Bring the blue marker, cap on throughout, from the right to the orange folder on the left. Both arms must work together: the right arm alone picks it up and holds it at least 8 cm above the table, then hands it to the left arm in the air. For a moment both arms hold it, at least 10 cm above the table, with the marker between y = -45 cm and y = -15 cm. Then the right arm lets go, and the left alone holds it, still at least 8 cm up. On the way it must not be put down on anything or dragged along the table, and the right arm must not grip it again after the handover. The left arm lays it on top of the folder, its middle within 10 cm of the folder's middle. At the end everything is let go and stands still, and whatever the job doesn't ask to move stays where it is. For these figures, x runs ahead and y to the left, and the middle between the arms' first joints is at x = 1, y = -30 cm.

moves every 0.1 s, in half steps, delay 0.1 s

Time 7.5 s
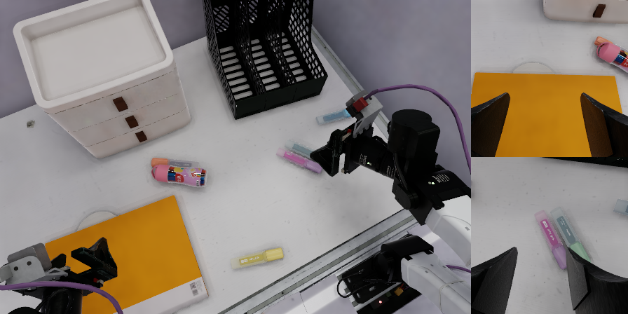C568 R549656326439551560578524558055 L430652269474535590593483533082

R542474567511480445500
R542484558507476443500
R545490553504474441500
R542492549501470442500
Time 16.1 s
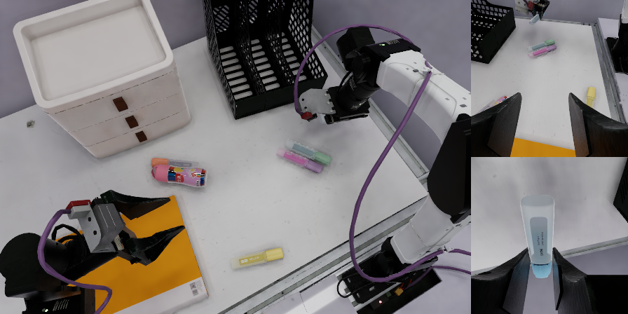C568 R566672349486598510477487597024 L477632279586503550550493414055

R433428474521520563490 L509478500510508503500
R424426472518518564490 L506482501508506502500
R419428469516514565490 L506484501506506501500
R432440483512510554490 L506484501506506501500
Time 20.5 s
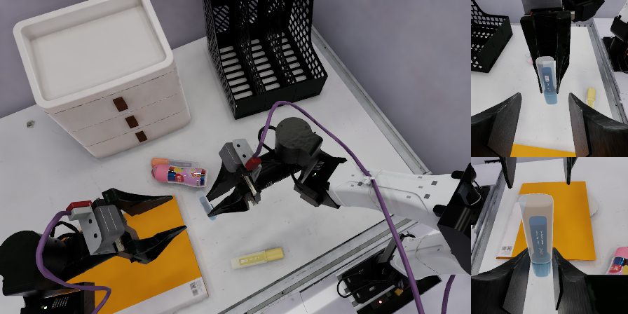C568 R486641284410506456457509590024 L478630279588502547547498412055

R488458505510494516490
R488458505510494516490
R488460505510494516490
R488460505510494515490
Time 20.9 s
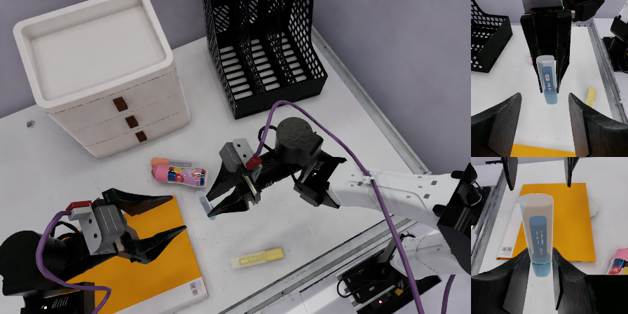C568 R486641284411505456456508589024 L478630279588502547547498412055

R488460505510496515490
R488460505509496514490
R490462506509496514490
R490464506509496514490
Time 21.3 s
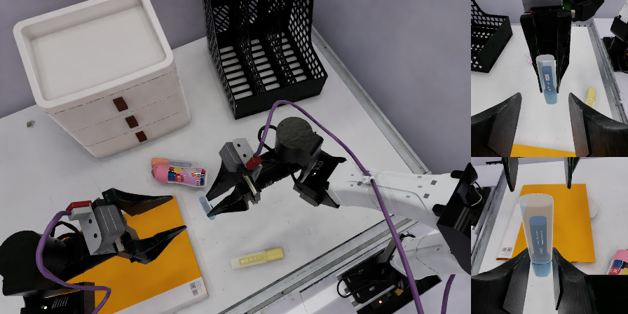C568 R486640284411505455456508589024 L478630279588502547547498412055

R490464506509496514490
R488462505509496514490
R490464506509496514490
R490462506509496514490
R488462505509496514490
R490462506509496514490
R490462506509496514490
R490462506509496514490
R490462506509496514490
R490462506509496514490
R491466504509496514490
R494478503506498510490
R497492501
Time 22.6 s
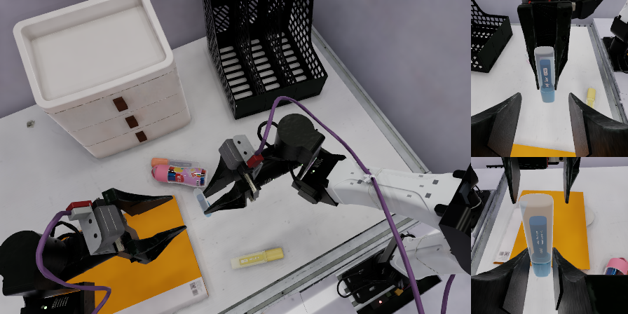C568 R485636285411502454454503589024 L478630279588502547547498412055

hold
hold
hold
hold
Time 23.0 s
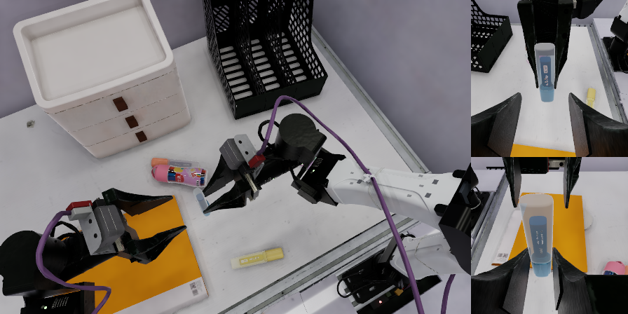C568 R485635285411501454454501589024 L478630279588502547547498412055

hold
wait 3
L511498508
L523492517
L539490525
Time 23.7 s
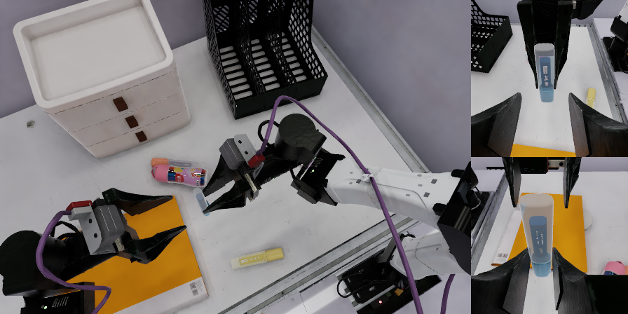C568 R484635285411501454454501589024 L478629280589502546546498411055

L548490530
L547496531
L542500531
L532502526
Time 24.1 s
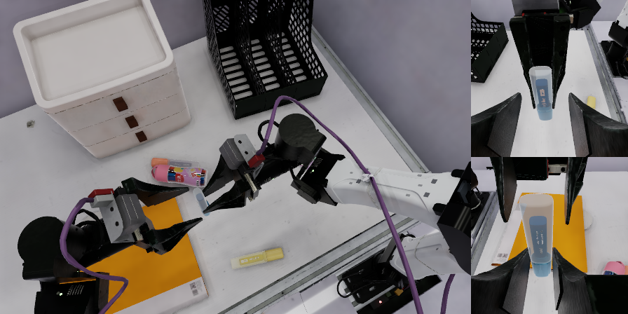C568 R484635285411501454454501589024 L486628283590502544544499410055

L525500522
L512500515500496500460
L505498512500496500460
L501498507500496500460
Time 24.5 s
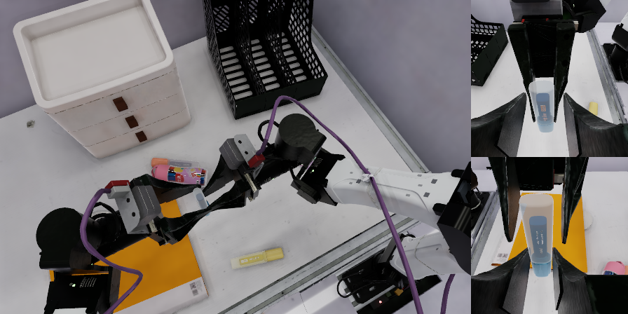C568 R484635285411501454454501589024 L489628285590502544545498410033

L502498505500496500476
L502498505500498500477
L502498505500496500477
L502498505
L502498505
L502498505
L502498505
R500500500500500500525 L502498505
R500500500500500500525 L502498505
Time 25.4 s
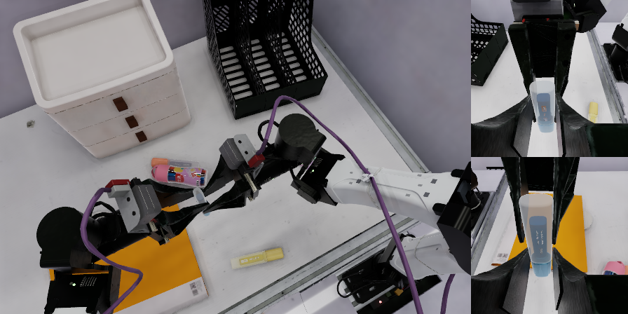C568 R484635285411501454454501589024 L489629285590502545545498411024

R500500500500500500523 L502498505
hold
L499496497
L500496496
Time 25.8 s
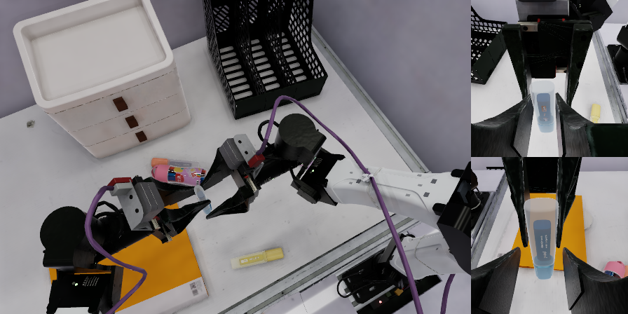C568 R484635285411501454454501589047 L490629287588502547547498412024

L500496496
R519500510500500500513 L486498488497500501490
R539500520500500500513 L471500482494494503490
R564500533500508500509 L455502474485484508490
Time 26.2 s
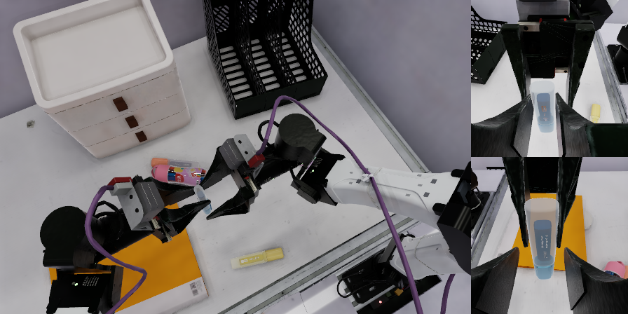C568 R485635285411501454454501589055 L490629287588503547547497412024

R583498539500516500500 L442502465477474513490
R572492522500514500500 L450502470483478511490
R569484516502520501500 L448514470476474517490
R567490519500528500500 L444528473469472520490
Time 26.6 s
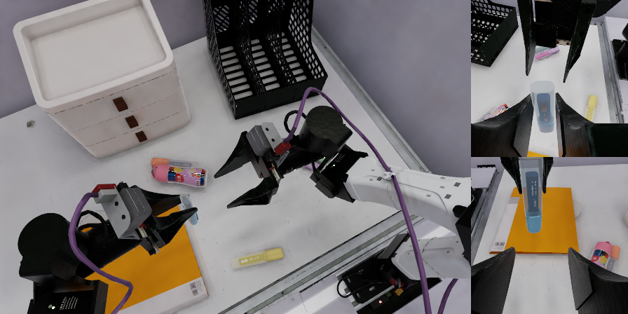C568 R495635292408501461461500592060 L484628283583511555556493417024

R577500522496538495500 L434538470462470525490
R578500532496544495500 L428538465462470530490
R566500530496542495500 L428544460461472531490
R553508528494540495500 L430552457459474535490
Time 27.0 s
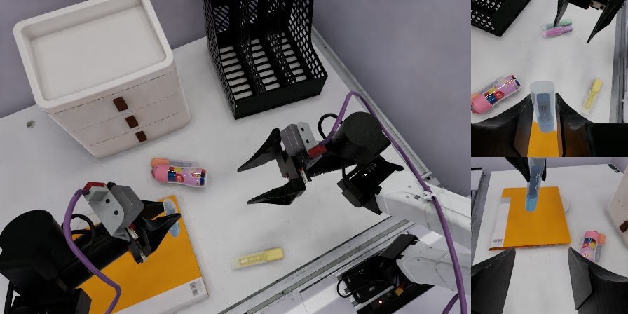C568 R505631293403499475475498597060 L476631280572528563568488427024

R534518522490528493500 L432558453456478536490
R518524516490520493500 L434558454457482539490
R509526514492512494500 L435560457457484539490
R508524511492510494500 L436570458455488539490
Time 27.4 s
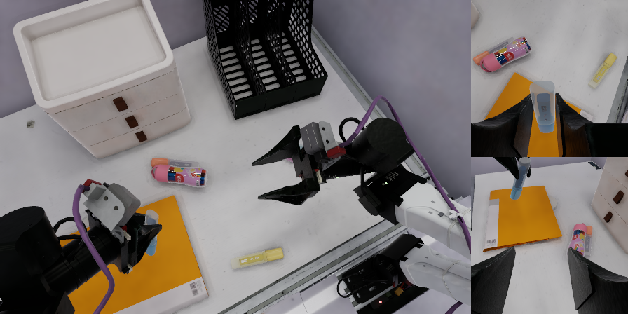C568 R510630295401499485485498599060 L467635276559551563577489437024

R509522509494508495500 L438576459452490540490
R507520508494508495500 L438576459454492541490
R507520508496508495500 L443570459455496542490
R507518508496508495500 L449568460456500540490
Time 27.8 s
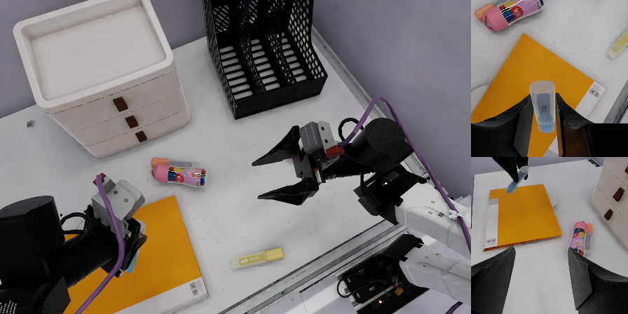C568 R510630295401500486486499599060 L459644272543573553582493443024

R507518508496508495500 L451568463455504539490
R507518508496508495500 L459568465455506539490
R507518508495508497500 L464570465455510538490
R507516508496508498500 L467568464455510538490
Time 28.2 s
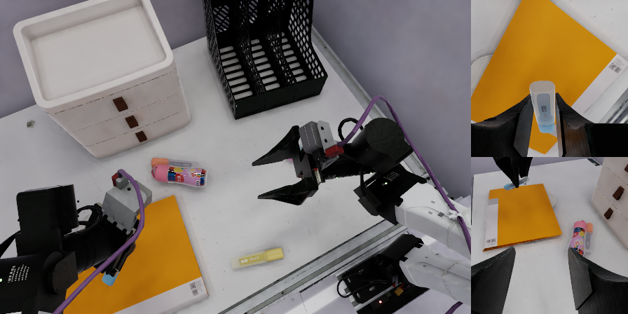C568 R510631296401500486486500599060 L452653269528589536583497444024

R507516508497506496500 L468566467456514536490
R507514508497506496500 L468566470455514535490
R507512508498506499500 L472566472455516535490
R507512508496506498500 L475566471453518534490
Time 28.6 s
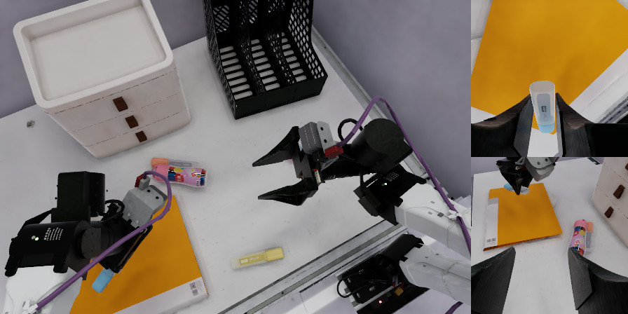C568 R510631296401501486486500599060 L448663267513598516580499439024

R507512508496506498500 L481574472465514524490
R505512507497506496500 L482582475476510517490
R505512507497506496500 L485562476486504509490
R505512507497506496500 L491556477491502504490
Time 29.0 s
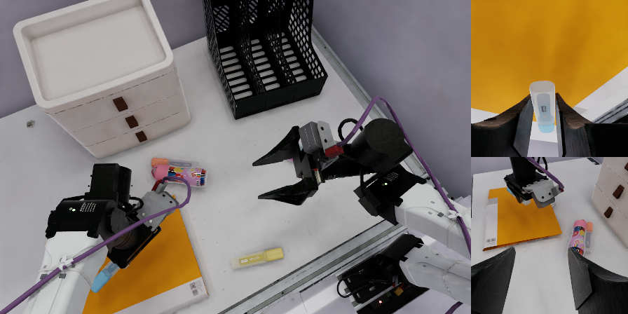C568 R510631296401500487487500599060 L445673265502600501575499434024

R507512508496506498500 L496548482493502501490
R507512508498506499500 L499546481493502501490
R505510507498506499500 L499546479491502500490
R504510505 L500542478489500499490
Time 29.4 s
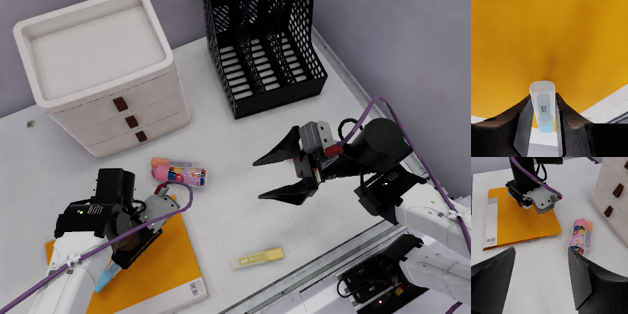C568 R510632296401501487487501599060 L445677266500600501575501434024

R504508505 L500538478489500499490
R504508505 L500534475489500499490
R504508505 L500532473489500499490
R504508505 L500528470489500499515
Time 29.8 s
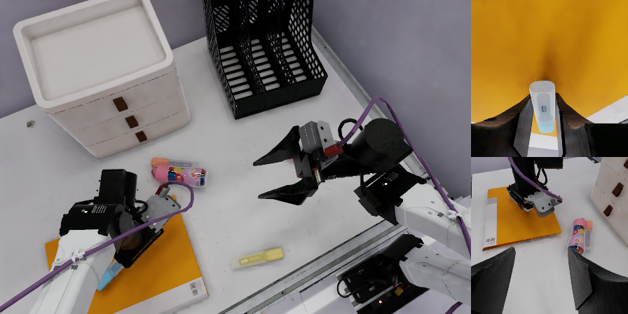C568 R510632296401501487487501599060 L445680266500600501575501434024

R504508505 L500524473489500499515
R504508505 L500522470489500499514
R504508505 L500522470489500499500
R504506505 L500522470489500499500
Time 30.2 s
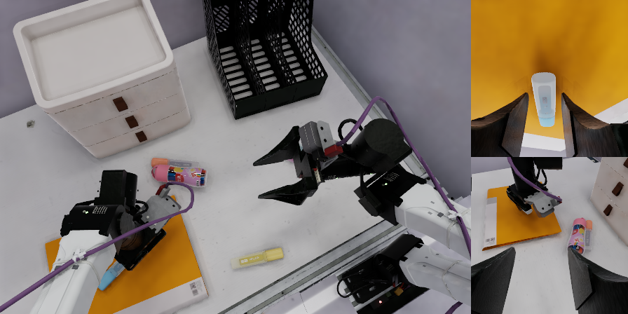C568 R510632296401501488488501599060 L444681266500600502575501434038

R503502504 L500520470489500499500
L501520471489500499500
L501494471488500498510
L501470471488500498510
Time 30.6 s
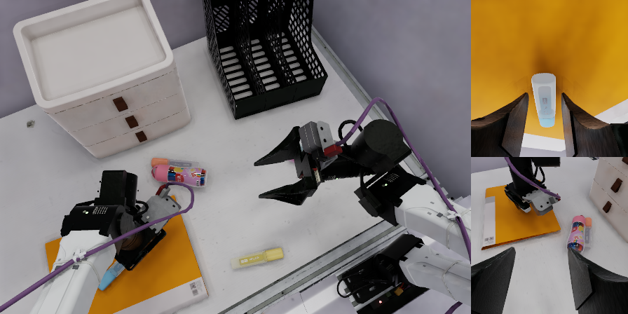C568 R511633297401502489489502599060 L444681266500600502575502434039

L501444471489500499507
L501428476492500498500
L500426473492500498500
L501430471492500498500
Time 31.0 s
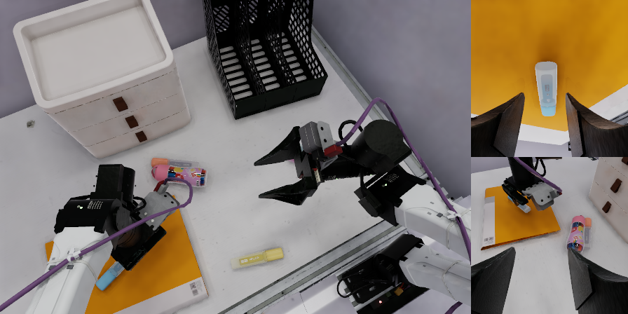C568 R511633297401501489489502599060 L444675267500600501575501434047

L501448469492500498500
L501456469492500498500
L501462469492500498500
L500460473494500499500
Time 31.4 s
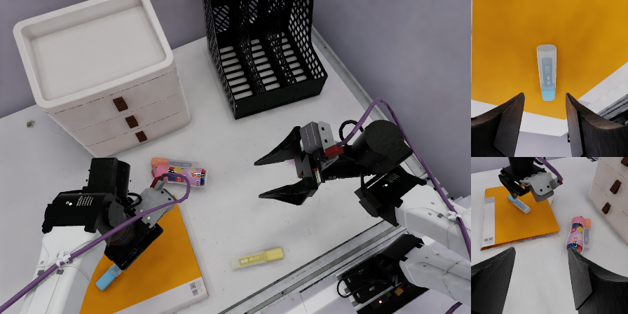C568 R511633297401501489489501599060 L444668266500600499575500434047

L500462478
L501464476
L501466476
L500464478
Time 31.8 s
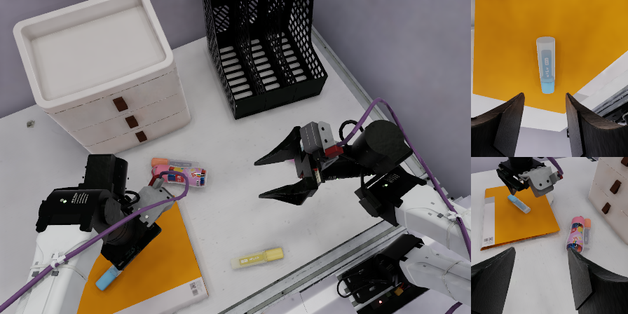C568 R511633297401501489489501599060 L444665266500600498575499434047

L502466479
L502472479
L500480478
L500484478
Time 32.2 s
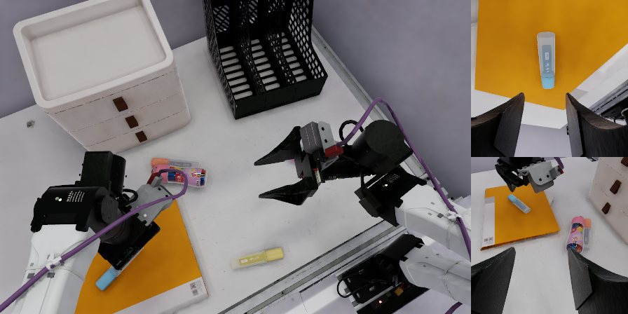C568 R511633297401501489489501599060 L444662266500600498575499434047

L501484480
L501484480
L501484480
L501484480
L501484480
L501484480
L501484480
L501484480
L502486483
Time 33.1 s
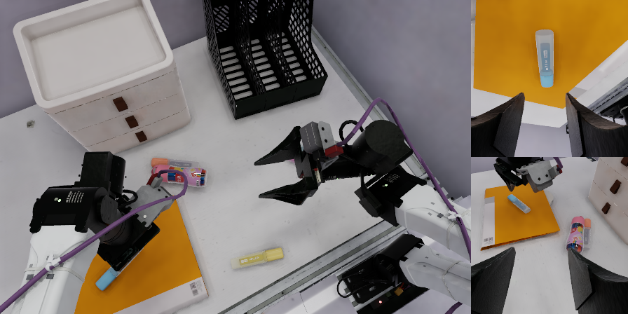C568 R511633297401501489489501599060 L444662265500600498575499434047

L502494488
L502502492
L500506496
L502506496
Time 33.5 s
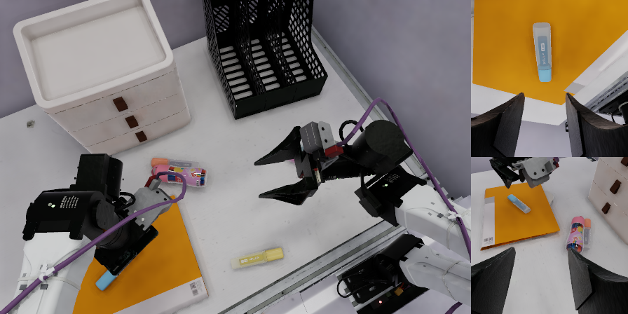C568 R511633297401501489489501599060 L444660264499600498575499434047

L502506496
L501506498
L501506498
L501506498
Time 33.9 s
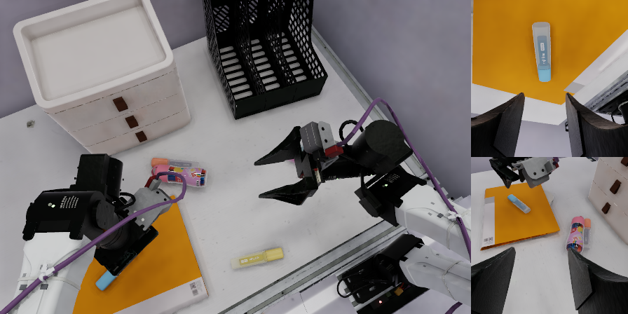C568 R511633297401501489489501599060 L444659264500600498575499434047

L501506498
L501506498
L501506498
L501506498
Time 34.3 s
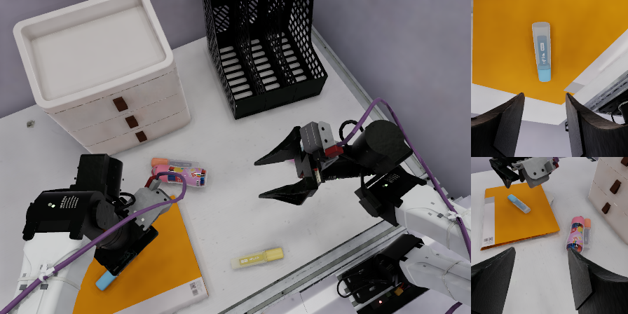C568 R511633297401501489489501599060 L444659264500600498575499434047

L501506498
L501506498
L501506498
L501506498
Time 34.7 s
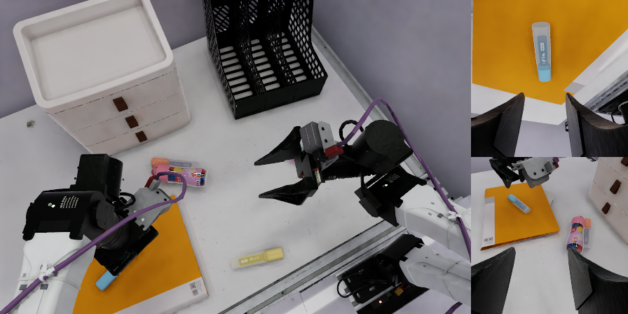C568 R511633297401501489489501599060 L444659264500600498575499434047

L501506498
L501506498
L501506498
L501506498
L501506498
done
